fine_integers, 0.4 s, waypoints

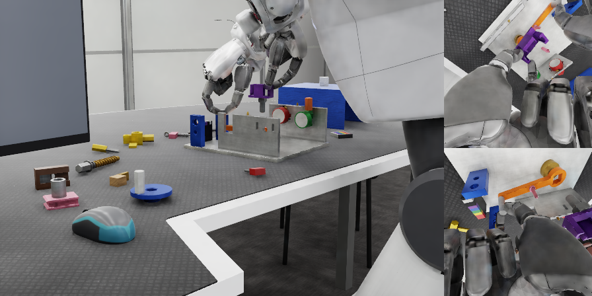R 453 12 82, 1 -1 -100, -73 -69 -1, 9, tips -47 -88 192, -45 -103 192, -28 -79 94, -8 -80 88, 11 -86 81. L 328 -7 148, 47 11 -88, 23 -97 0, 14, tips -46 87 187, -46 113 190, -26 85 90, -5 87 85, 13 92 75. Camera -397 926 251, 67 -72 -20, -73 -68 0
45296,1203,8211,28850,-12421,243,853,-4666,-8780,19155,-4530,-10320,19160,-2812,-7877,9426,-754,-8029,8833,1133,-8634,8094,32762,-674,14831,-29669,-3481,-7650,1424,-4577,8725,18730,-4614,11272,18953,-2647,8460,9034,-496,8710,8465,1267,9230,7514

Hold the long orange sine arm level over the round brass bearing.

45260,1216,8205,28823,-12463,266,0,-4661,-8779,19156,-4527,-10314,19157,-2806,-7866,9438,-754,-8029,8833,1133,-8634,8094,32828,-1054,13959,-29644,-3564,-7454,0,-4589,8683,18752,-4590,11201,18927,-2647,8460,9035,-496,8710,8466,1267,9230,7514
